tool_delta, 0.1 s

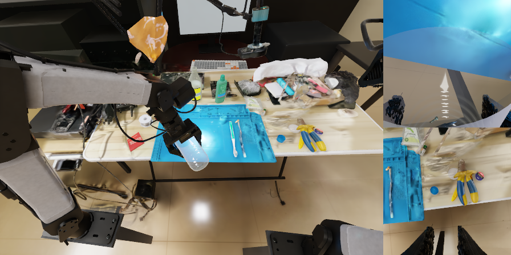R 358 199 270, 6 87 48, 99 0 -12, 23. L -24 444 267, 39 89 -22, 85 -26 46, 68. Camera 511, -4 78 63, 100 5 0

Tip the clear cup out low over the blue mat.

R500500500500500500501 L486495502503475495495
